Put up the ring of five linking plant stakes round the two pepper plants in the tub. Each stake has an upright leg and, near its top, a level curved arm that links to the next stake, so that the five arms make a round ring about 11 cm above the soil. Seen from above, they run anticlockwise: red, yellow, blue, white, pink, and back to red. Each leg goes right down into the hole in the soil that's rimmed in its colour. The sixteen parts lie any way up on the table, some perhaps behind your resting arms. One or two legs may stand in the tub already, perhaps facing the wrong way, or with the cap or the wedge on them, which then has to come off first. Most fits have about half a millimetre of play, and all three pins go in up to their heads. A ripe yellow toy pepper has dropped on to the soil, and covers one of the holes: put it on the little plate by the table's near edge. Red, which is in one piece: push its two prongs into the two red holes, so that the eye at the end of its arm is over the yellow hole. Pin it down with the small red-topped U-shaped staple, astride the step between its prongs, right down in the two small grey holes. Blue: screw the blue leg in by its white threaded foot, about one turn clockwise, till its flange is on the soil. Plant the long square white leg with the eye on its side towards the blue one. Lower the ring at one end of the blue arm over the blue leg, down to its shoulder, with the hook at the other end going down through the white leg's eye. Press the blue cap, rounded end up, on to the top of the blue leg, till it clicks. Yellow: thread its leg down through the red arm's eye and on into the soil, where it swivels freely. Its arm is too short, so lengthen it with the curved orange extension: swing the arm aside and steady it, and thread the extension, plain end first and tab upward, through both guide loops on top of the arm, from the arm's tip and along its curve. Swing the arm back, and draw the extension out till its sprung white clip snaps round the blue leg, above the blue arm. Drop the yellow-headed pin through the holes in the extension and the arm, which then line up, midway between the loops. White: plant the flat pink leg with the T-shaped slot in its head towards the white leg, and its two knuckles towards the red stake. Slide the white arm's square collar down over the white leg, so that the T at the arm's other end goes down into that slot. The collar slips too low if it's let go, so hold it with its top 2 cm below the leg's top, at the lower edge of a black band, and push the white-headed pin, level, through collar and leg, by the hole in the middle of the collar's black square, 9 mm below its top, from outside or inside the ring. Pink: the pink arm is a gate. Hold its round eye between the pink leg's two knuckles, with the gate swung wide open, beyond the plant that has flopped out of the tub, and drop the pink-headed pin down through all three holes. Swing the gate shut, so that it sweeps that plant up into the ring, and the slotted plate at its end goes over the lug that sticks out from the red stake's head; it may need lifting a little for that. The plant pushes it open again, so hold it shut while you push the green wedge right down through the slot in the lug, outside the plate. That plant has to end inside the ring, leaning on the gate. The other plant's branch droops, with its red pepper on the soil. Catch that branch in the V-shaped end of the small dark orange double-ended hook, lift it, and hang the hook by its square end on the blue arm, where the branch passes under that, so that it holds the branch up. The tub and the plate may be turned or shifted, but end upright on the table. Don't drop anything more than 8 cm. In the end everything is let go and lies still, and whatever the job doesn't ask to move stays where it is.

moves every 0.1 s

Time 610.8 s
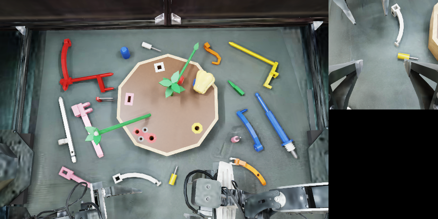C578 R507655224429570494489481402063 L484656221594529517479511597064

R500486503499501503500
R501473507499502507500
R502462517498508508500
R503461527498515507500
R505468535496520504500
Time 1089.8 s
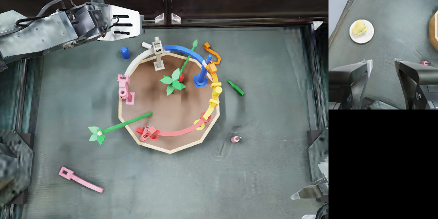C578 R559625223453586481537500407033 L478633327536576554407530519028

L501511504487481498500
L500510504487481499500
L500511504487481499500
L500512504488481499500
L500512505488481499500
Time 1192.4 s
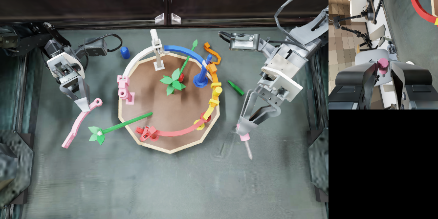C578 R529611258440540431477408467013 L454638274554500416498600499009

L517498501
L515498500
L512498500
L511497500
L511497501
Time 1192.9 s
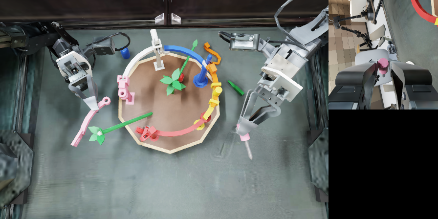C578 R529611258440540431477408467013 L459638275554500416498600498009

L512498501
L511498500
L508497499
L506497499
L504496499
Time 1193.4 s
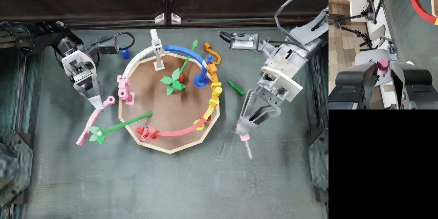C578 R529611258440540431477408467013 L461638275555500416498600498009

L503497499
L503496499
L503497499
L503497499
L503497499
L503497498
L503497499
L503496499
L503496499
L503496499
L503496499
L503496499
L503496499
L503496499
L503497499
L502497499
L502497499
L502497499
L502497499
L502497499
L502497499
L502497499
L501498499
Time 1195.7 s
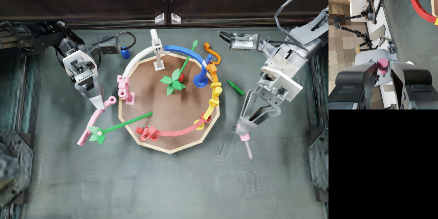C578 R529611258440540431477408467013 L462638275554499416499600498009

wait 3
L500499500
L501498501
L501497502
L502498503501499499492
L502499502
L502499502
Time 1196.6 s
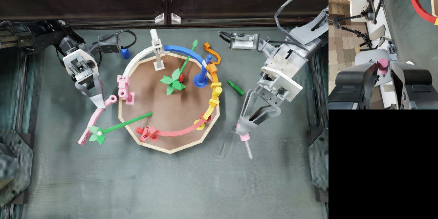C578 R529611258440540431477408467013 L462637276555499416500600499009

L502500501
L503500501
L502501501
L501501501
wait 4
L501501501
L502501501
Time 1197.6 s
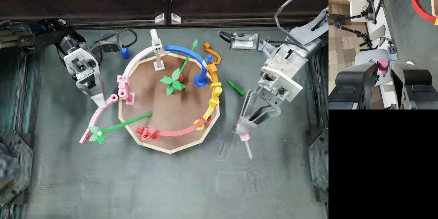C578 R529611258440540431477408467013 L463637276555499416500600499009

L502501501
L502502501
L504502501
L505501501
L505501501
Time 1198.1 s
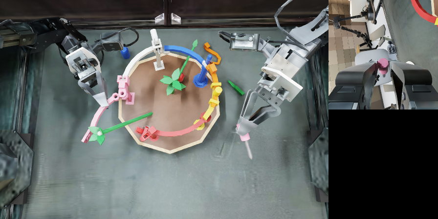C578 R529611258440540431477408467013 L464637277555500416500600500009

L505501501
L504501501
L505501501
L505500502
L505501501
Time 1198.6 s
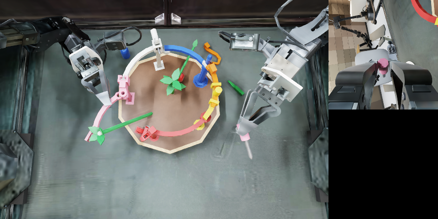C578 R529611258440540431477408467013 L466637277555500416500600500009

L504501501
L505500502
L505501502
L505500501
L503501501
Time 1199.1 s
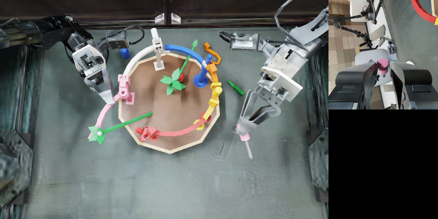C578 R529611258440540431477408467013 L467637278555500416500600500009

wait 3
L501500500
L502501500
L502500500
L502500501
hold
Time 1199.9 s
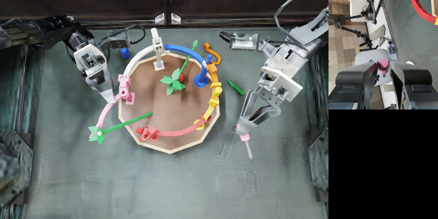C578 R529611258440540431477408467013 L468637278555499416500600499009

hold
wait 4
R493501505504499502490
R487501510508497505490
R479502516513496508490
R474502518516495509490
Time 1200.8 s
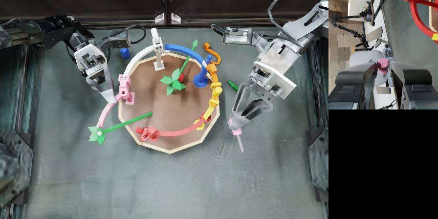C578 R525611261439542433485411457013 L468637278555499416500600499009

R471503520518494510490
R469502520518494511490
R469503520518493511490
R468502519518493511490
R468502519519494511490
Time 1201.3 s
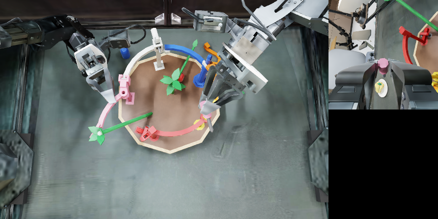C578 R512612269438549439505425434013 L468637278555499416500600499009

R467501518519494511490
R467500518519493511490
R467500517518493511490
R467500516518493511490
R466499516519494511490
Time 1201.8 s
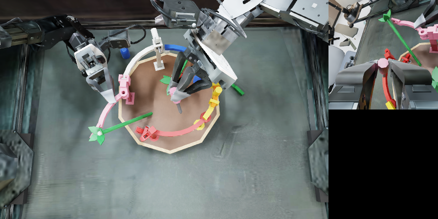C578 R498613276435554446524447418013 L468637278555499416500600499009

R466499514519493511490
R466499514519493511490
R465499513519493511490
R465499513518494511490
R477497508512496508490
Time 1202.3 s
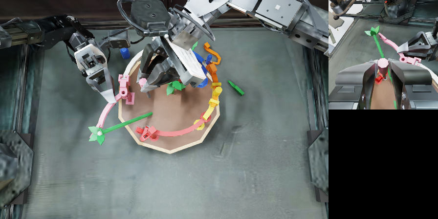C578 R484614281432557454539475412013 L468637278555499416500600499009

R479498507511497507490
R480499508511496507490
R479499507511496507490
R485497504508498505490
R488499503506499503490
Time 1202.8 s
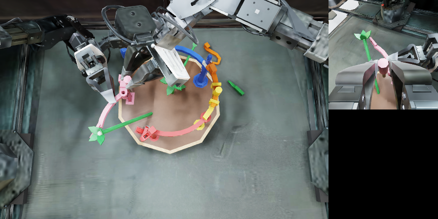C578 R477616283430557457546490412013 L468637278555499416500600499009

R490499503505499503490
R490500503505498503490
R491500502505498502490
R492499503504499502490
R492499502504499502490
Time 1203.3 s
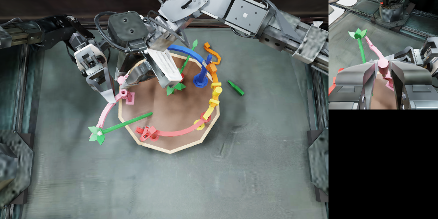C578 R473619284430558458549496413013 L468637278555499416500600499009

R492499503504499502490
R494498502503500502490
R496495501
R498494501
R499494500
